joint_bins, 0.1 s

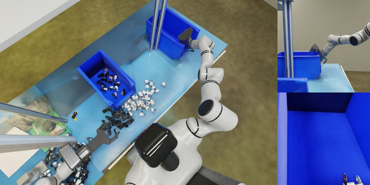R joints 25 79 -39 -23 -136 -52 117, 424 -664 32, 60 -21 -77, -11 -98 18, 32. L joints -8 -74 103 90 36 77 -85, 240 86 241, 0 -99 -14, -100 0 0, 62. Camera 122 27 907, 24 -22 -95, -68 -73 0

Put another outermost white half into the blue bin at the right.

128 128 128 128 128 128 127 178 128 128 128 128 128 128 128 255
